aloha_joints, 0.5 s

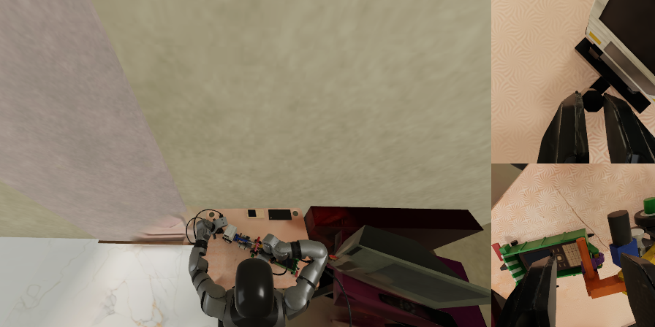R joints -94 -54 75 -39 12 42 85, 187 -73 162, -10 -5 -99, 63 77 -11, 41. L joints -53 43 -25 38 9 21 -71, 356 172 45, 19 -46 -87, -93 -37 -1, 13. Camera -55 50 1145, 64 0 -77, 2 -100 2
[-0.921, 0.747, -0.435, 0.658, 0.156, 0.363, -1.245, 0.16, -1.648, -0.951, 1.301, -0.685, 0.201, 0.737, 1.475, 0.51]

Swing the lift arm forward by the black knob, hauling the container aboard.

[-0.921, 0.747, -0.435, 0.658, 0.156, 0.363, -1.245, 0.00, -1.963, -0.550, 1.584, -0.674, 0.165, 0.930, 1.449, 0.50]
